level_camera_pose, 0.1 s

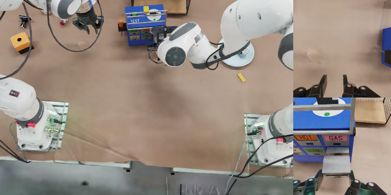R 63 972 615, -8 77 64, 100 3 10, 50. L -252 918 655, 0 100 0, 100 0 9, 29. Camera 1061, 0 94 34, 100 0 0
R516743404492577564600503510050 L437730414500600500600500509029

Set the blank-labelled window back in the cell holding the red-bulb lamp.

R515745405495577564600500509011 L437730414500600500600500509030
